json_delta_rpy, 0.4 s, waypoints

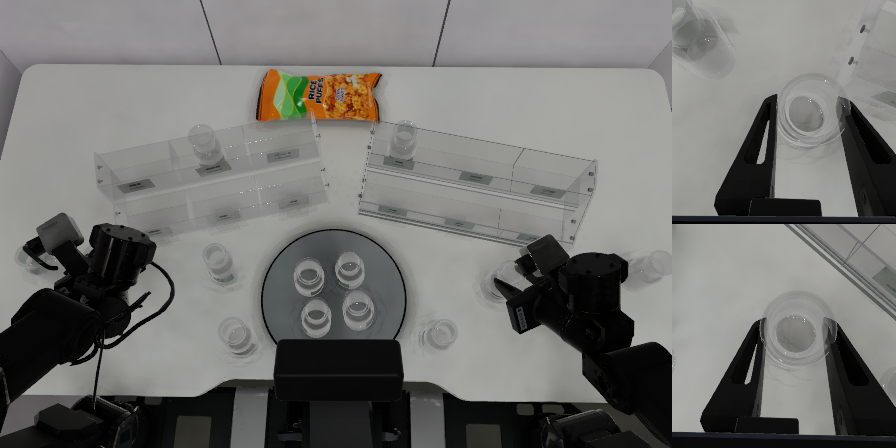R 222 -247 76, 61 36 -71, 51 -86 -1, 36. L 235 360 83, 59 42 -69, 60 -80 2, 38. Camera 0 -1 865, 36 2 -93, 3 -100 -1

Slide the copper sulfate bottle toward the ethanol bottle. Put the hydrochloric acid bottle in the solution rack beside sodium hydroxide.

{"right": {"position": {"x": 1.4, "y": 10.6, "z": 10.4}, "rotation": {"roll": 0.0, "pitch": 0.2, "yaw": -1.1}, "grip": 0.21}, "left": {"position": {"x": 6.2, "y": -15.9, "z": 43.0}, "rotation": {"roll": 0.1, "pitch": 0.6, "yaw": -7.3}, "grip": 0.21}}
